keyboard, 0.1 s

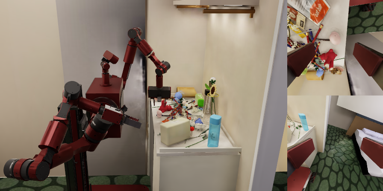R -30 492 1013, 92 38 1, 13 -28 -95, 92. L 118 731 1828, 4 94 33, -99 1 11, 71. Base. Head 22 38. Camera 856, 0 34 94, 100 0 0

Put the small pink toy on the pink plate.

L> d1 f10 w3 x1
